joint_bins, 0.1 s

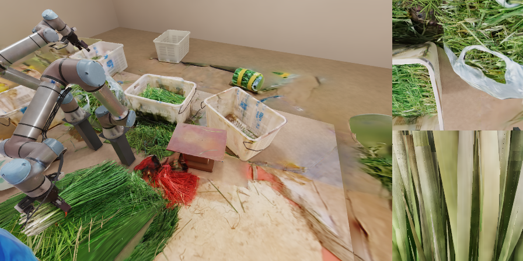R joints -75 -71 96 -116 -90 -162, -544 -490 544, -2 -1 -100, 5 100 -1, 78. L joints 72 -126 112 -101 -82 -16, 370 272 819, 46 0 -89, -1 100 0, 87. Camera -557 -1173 1350, 63 30 -71, 43 -91 0

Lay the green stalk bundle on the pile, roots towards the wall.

128 128 128 127 128 128 110 128 128 128 128 128 128 255
